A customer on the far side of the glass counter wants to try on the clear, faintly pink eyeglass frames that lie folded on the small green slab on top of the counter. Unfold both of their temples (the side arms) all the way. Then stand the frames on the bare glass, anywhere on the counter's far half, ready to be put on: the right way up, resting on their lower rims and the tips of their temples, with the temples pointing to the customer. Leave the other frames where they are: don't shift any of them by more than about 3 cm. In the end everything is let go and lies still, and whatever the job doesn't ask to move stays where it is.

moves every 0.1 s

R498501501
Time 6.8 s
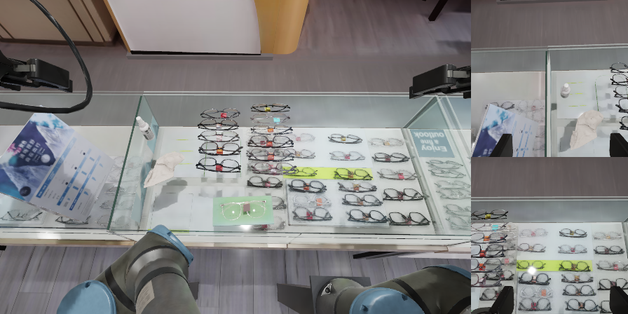C564 R590586321504589545600497497088 L415583325498588548600503498088

R494505503500502502500
R486511507499505503500
R479518511498508505500
R471523513498509506500
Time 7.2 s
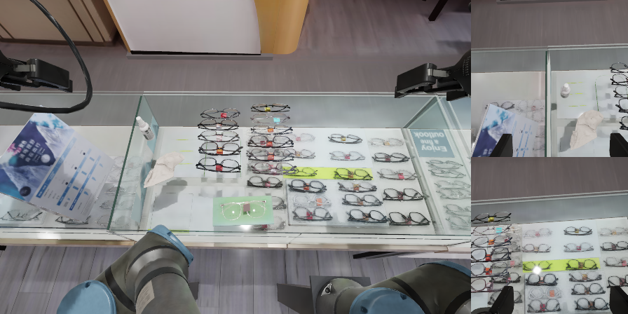C564 R584590324503590544600502491088 L415583325498588548600503498088

R466527513498511507500
R460531513498513508500
R456534512497514508500
R453536509497515508500
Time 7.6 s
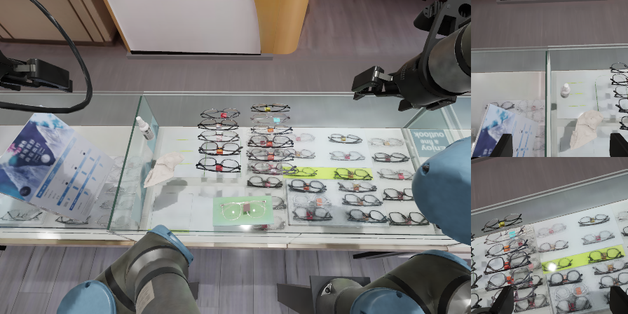C564 R570601329500591541596511475088 L415583325498588548600503498088

R452537506496515508500
R452538503497516508500
R453537500497516508500
R454536496497516507500
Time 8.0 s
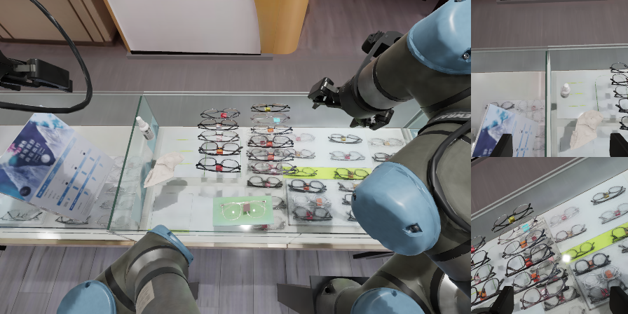C564 R553614330499593538587519456088 L415583325498588548600503498088

R458533494497514506500
R463531493497513505500
R468527492498511505500
R474522492498510504500
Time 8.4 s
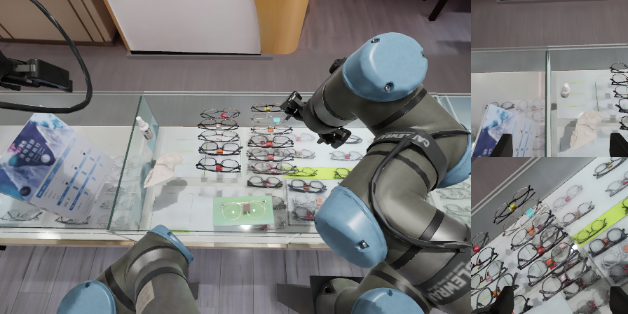C564 R539625327498594535578523442088 L415583325498588548600503498088

R481516493499507503500
R489510496500504501500
R495505499
R498502500
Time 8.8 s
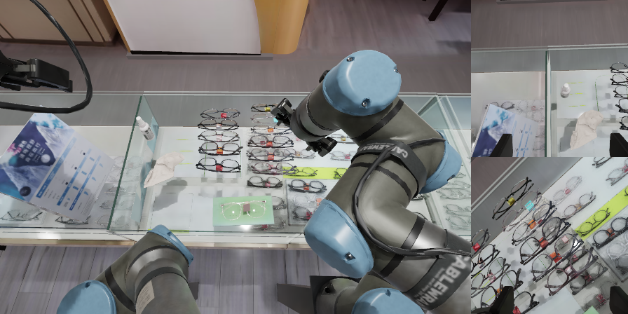C564 R536628326498594535574524438088 L415583325498588548600503498088

hold
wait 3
R499501499500501501500
R494505497499503501500
R488511494499505502500
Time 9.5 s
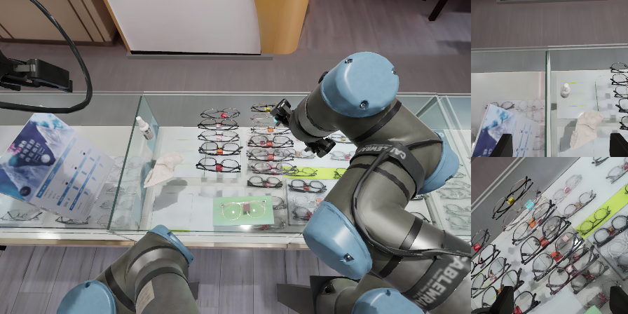C564 R534629326498594534573525436088 L415583325498588548600503498088

R480517491498508503500
R476523488499510504500
R471527485498512504500
R469530481498513504500
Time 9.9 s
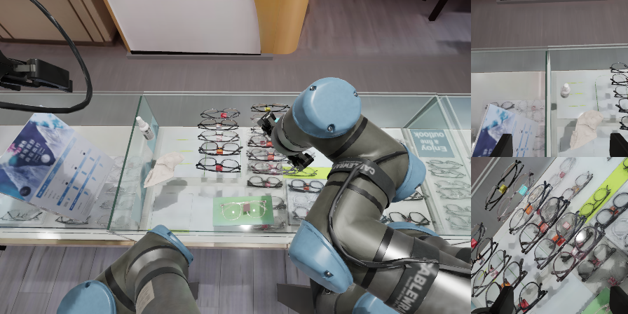C564 R525637321498594533563527427088 L415583325498588548600503498088

R468532478498515505500
R468533475498516505500
R469534473499516505500
R471534471499516505500
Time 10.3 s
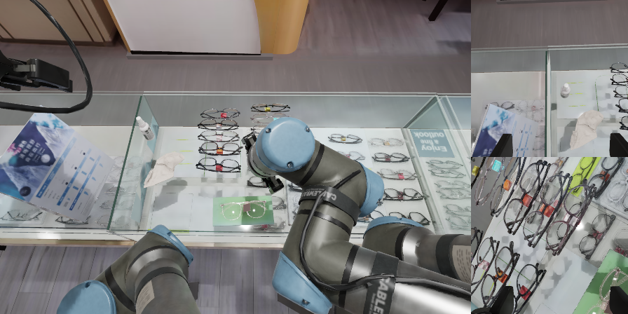C564 R513649312498595531545529416088 L415583325498588548600503498088

R474533470499516506500
R477531471499516505500
R481529472499514505500
R484526474499513504500
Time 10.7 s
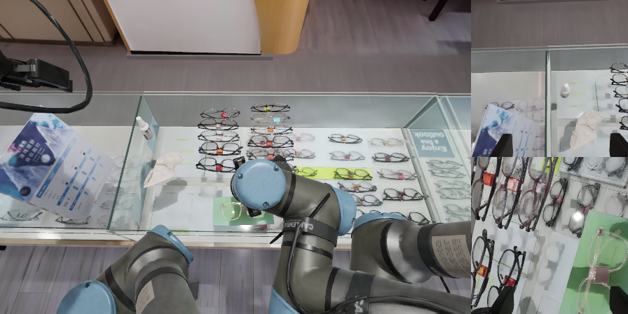C564 R505660302498595531526530408088 L415583325498588548600503498088

R488522477499511504500
R490517481500510503500
R494513486500507502500
R496508491500504502500
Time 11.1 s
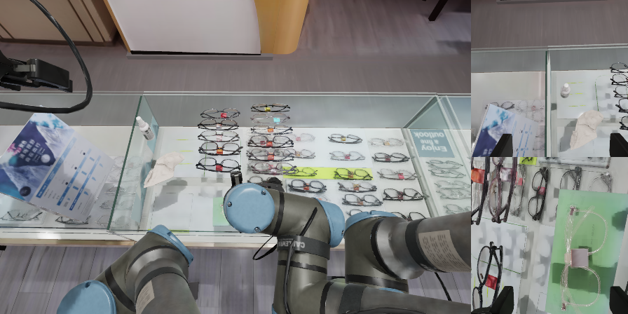C564 R502666295498595531515531406088 L415583325498588548600503498088

R499504496
R500502498
hold
hold
hold
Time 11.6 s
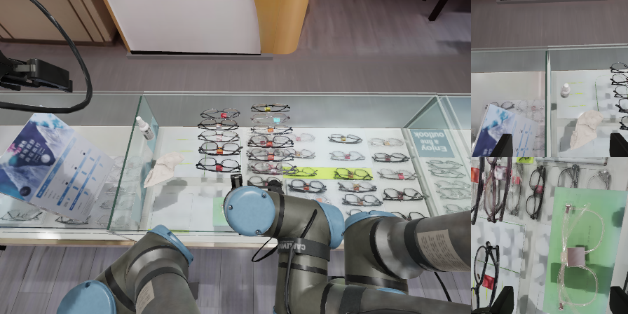C564 R502667295497595531514531406088 L415583325498588548600503498088

R499505500500500499460 L505500500495493501460
R498509501500500499460 L511500500491486502460
R498513501500500500460 L515500501487481503460
R498513502500500500460 L515500501488482504460
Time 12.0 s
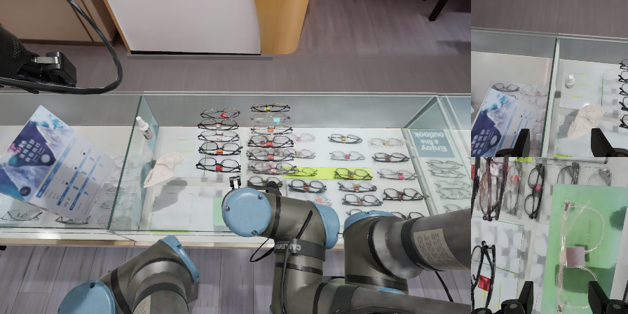C564 R501670295497595531514531406051 L419583325489592537599507514053

R499514502500500500468 L515500501487482504460
R499513503500500500475 L515500501487482503467
R500513504500500500488 L515500501487481503474
R500513504 L515500501488481503489
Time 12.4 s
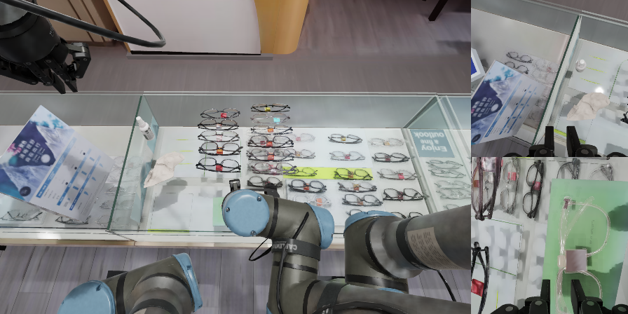C564 R500675296497595531514531406022 L425583325478596517592515535014

R501510503 L516500501488481504500
R501507502 L515500501487481503500
R501503502500500500478 L516500501487482503500
R500502501500500500478 L515500500487482503500
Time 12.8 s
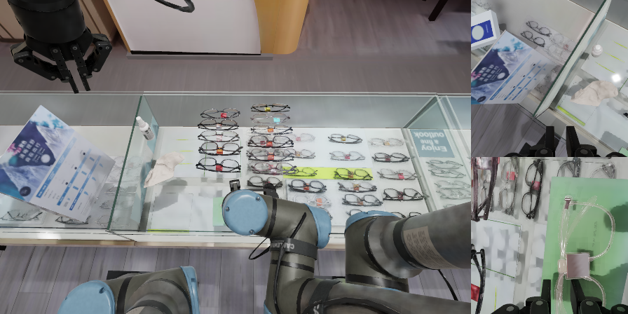C564 R500677297497595531514531406014 L430583325472596496581525553014

R501501501500500500479 L516500500487482504500
R501501500500500500493 L516500501487481504500
R501500500500500500493 L516499501487481503500
R501500500500500500493 L516499501488481503500
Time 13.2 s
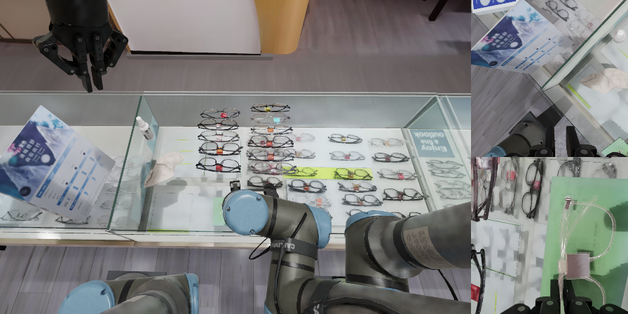C564 R500677297497595531514531406007 L436583325472592474566539565014

R501497500 L515496501488481503500
R500495500 L514494501488482503500
R500495500 L509495501492488502500
R499491500500496500493 L510495500492488502500
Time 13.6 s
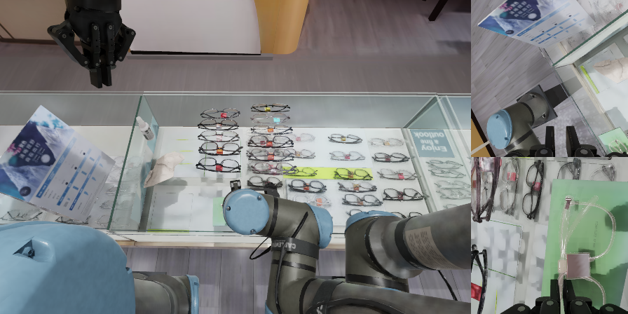C564 R501676297497595531515531406007 L440581325475587457551549571014

R499487500500492500493 L511494500490486503500
R499482500500485500493 L514490501487482503500
R499483501500481500493 L514491501487482503500
R499483501500477500493 L514491501487481503500
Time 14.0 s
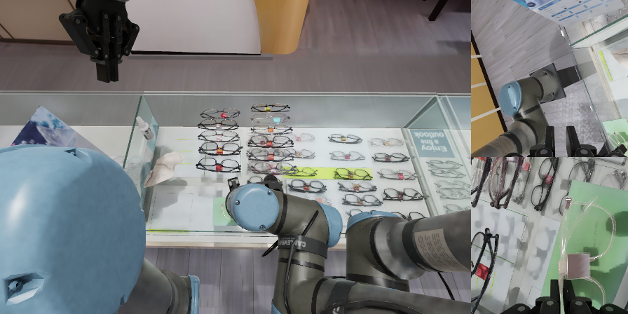C564 R500671297493595530529531409007 L444578325482580442536560571014

R499484500500477500493 L514491501487481503500
R500483500500477500493 L514491502487481503500
R500483500500478500493 L514491501488481503500
R500489500500486500493 L508495501492488502500
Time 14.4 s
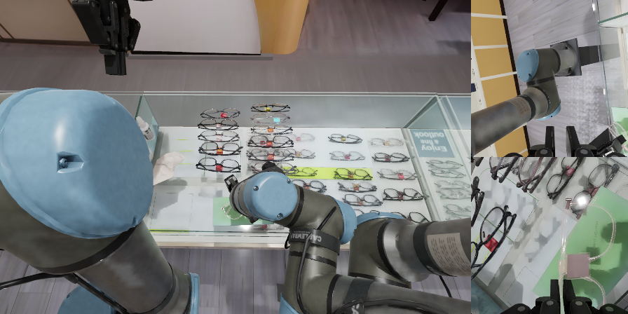C564 R500665296484595526556530423007 L450575325496567426514573566014

R499495500500494500493 L503498501497495501500
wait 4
R500497502
R501491507498500501493
R504481515497499501493
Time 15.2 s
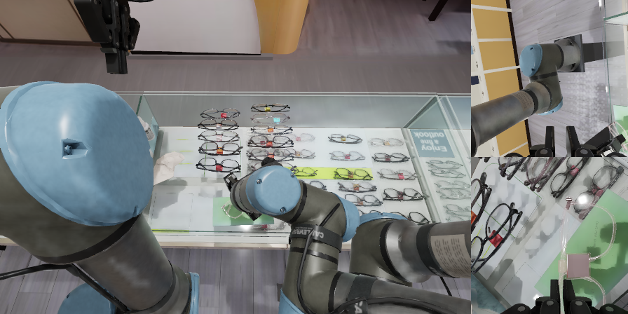C564 R500662298483595524558530424007 L450575325497566425513574566014

R507469523495499502493
R511458530494498503493
R516447536493499505493
R524437541494498507493
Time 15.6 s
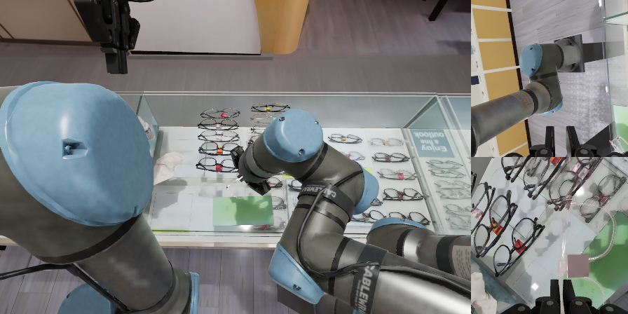C564 R505647309478596517558526423007 L450575325497566425513574566014

R533427543495498508493
R542419542497497510493
R549413539499497512493
R555409533502498513493
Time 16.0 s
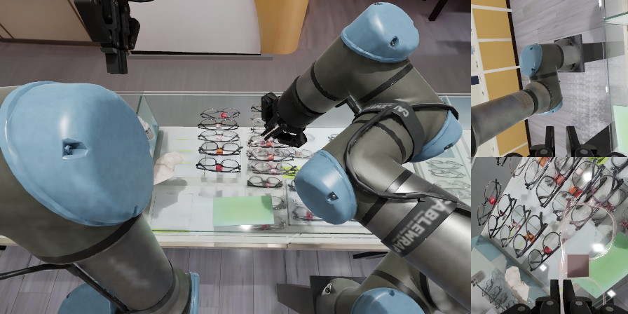C564 R520617323466593513557531424007 L450575325497566425513574566014

R559409526504498513493
R560411517506499512493
R557417510508499511493
R551425503509500510493
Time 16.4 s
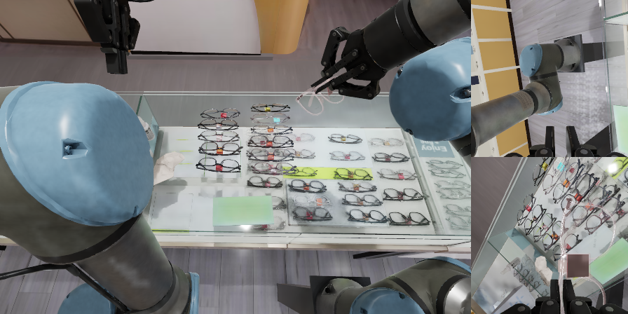C564 R539589329453587518553543427007 L450575325497566425513574566014

R543437498508500508493
R533453496506500506493
R520470497504500503493
R508487498
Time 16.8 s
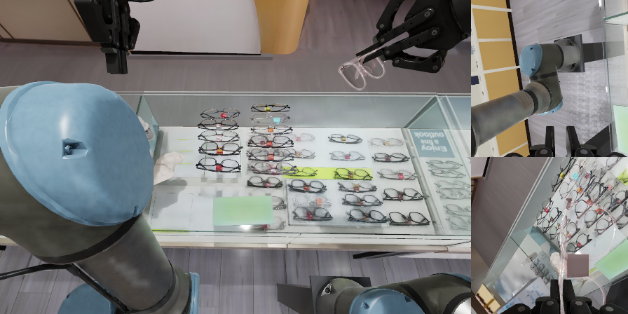C564 R552570328447581525549554432007 L450575325497566425513574566014

R502496499
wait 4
L506500501499499500500
L520501504498495500500
L542502509496490499500
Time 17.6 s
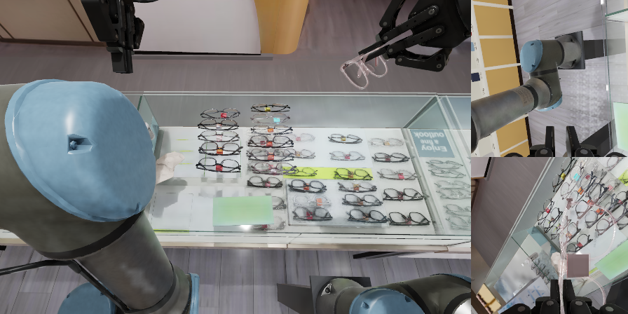C564 R552570328447581525549554432007 L452575326498566425512575565014

L563502514494484498500
L582502517492480499500
L597501519489477500500
L608500520486476501500
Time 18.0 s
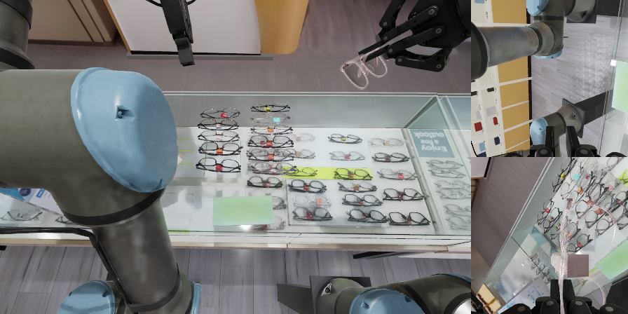C564 R552570328447581525549554432007 L484575332520557420496582557014

L614499520483475501500
L615499518481475503500
L613499516479475504500
L605500515479477505500
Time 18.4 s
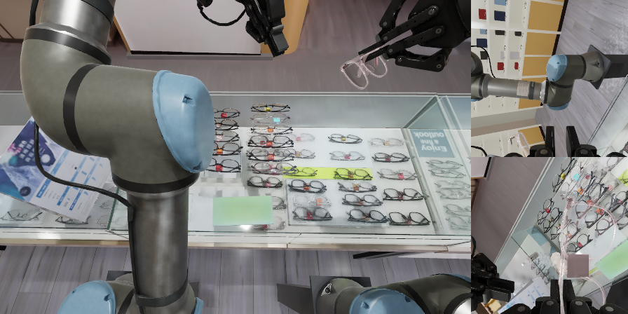C564 R552570328447581525549554432007 L521575337541541418480591536014

L594501513480480505500
L579502510483484505500
L560503507486488504500
L537502504491493503500
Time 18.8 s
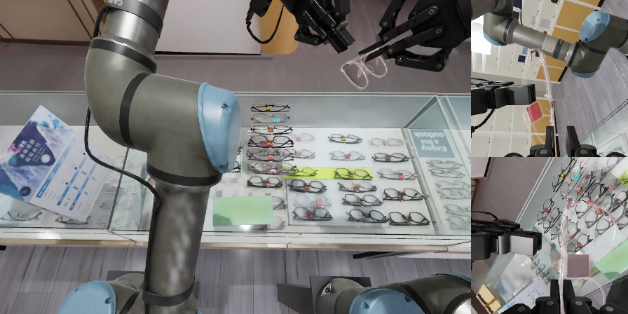C564 R552570328447581525549554432007 L551576341556526422469595509014

L516501502496497501500
L504500501
hold
hold
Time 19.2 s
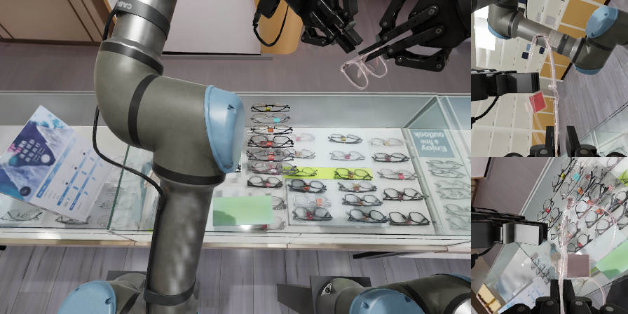C564 R552570328447581525549554432007 L555576341558524422468594505014

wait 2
L503500496
L507501493
L510502489499499500500
L510501488
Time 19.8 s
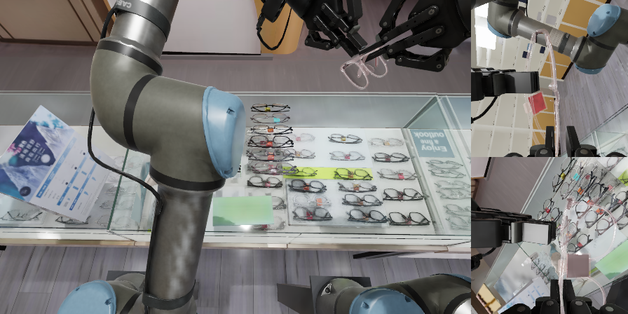C564 R552570328447581525549554432007 L557577340558524422468595505014

L509501488
L509501489500500499500
L507501493
L505500494
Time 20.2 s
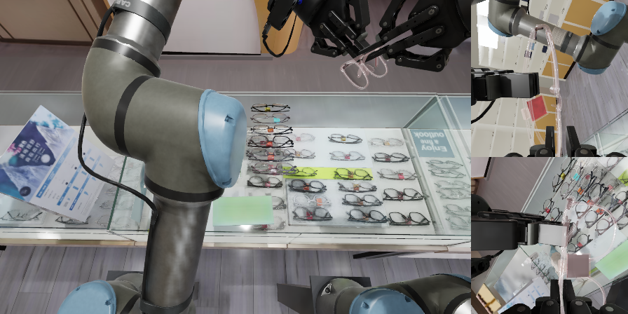C564 R552570328447581525549554432007 L560578336559523423468595503014

L504500495
L503500495500500500486
L501499497500500500486
L500499498500500500486
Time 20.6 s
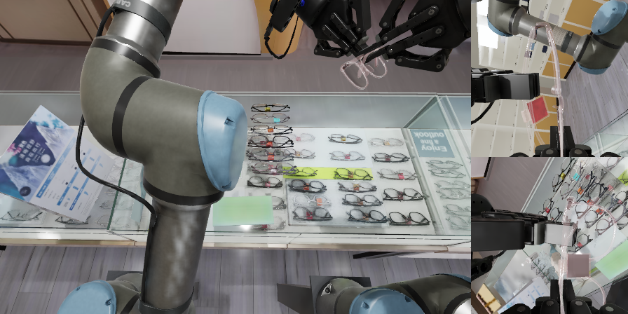C564 R552570328447581525549554432007 L561578335559522423468595503006

L500499499500500500494
L500499499500500500495
L500499499500500500495
R500500500500500500515
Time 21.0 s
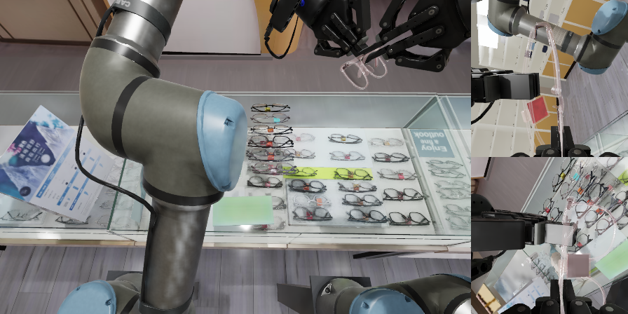C564 R552570328447581525549554432007 L561578335559522423469595503005

R500500500500500500515
R501498500500500500515 L499501499
R502497499500500500506 L498503500
R503494499506502506500 L497504501
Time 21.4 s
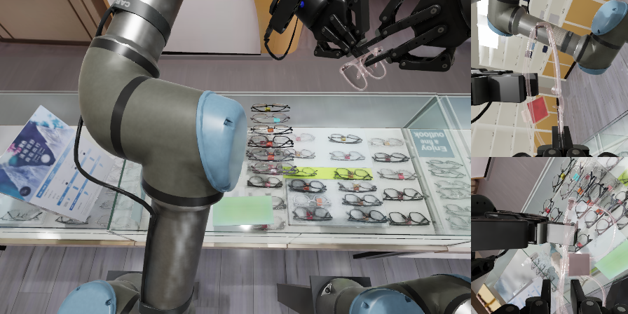C564 R553569328446580526549555432022 L561579335559522423468595503003

R503494499511505512500 L496504502
R502494498515507516540 L496503503
R501495497515507516540 L497503504
R500496496515507516540 L497502504
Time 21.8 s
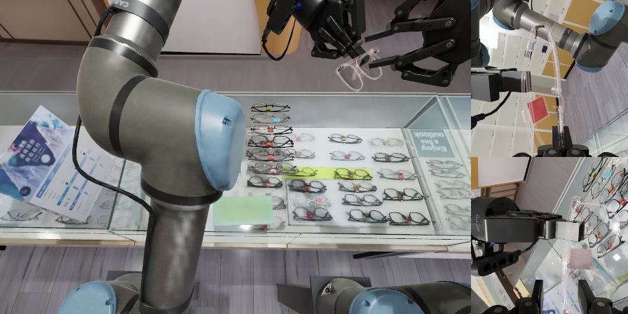C564 R553567328437566541534571439036 L560579336559522423469595503003

R501496496515507516540 L498503505
R501496496515507516539 L498503505
R501497497515507516526 L499504505
R501497497515507516513 L498503504
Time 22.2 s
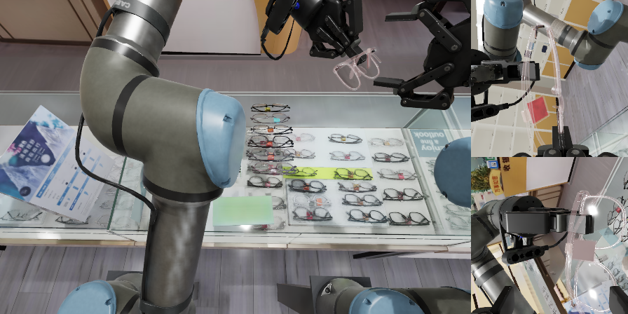C564 R554565326430539560511589455087 L560580337559522423469595503003

R501497497515507516500 L498503504
R501497498515507515500 L498502504
R500498498515507516500 L499503504
R500498499515507516500 L499502504
